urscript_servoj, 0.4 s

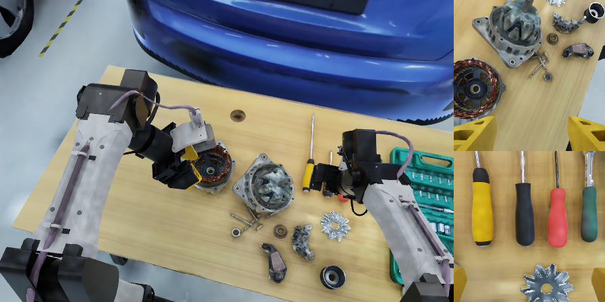R joints 12 103 76 -44 7 11, 400 -162 111, 35 -4 -93, -1 -100 4, 93. L joints 8 91 93 -89 36 67, 290 174 257, 12 -58 -81, -88 -45 18, 53. Camera 47 37 824, 46 12 -88, 26 -97 0
servoj([0.2160, 1.7900, 1.3347, -0.7698, 0.1270, 0.1962]) # right
rq_move(2) # right
servoj([0.1407, 1.5952, 1.6258, -1.5591, 0.6357, 1.1734]) # left
rq_move(112) # left

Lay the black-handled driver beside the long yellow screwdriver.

servoj([0.1844, 1.7569, 1.5163, -0.9485, 0.0827, 0.1736]) # right
rq_move(0) # right
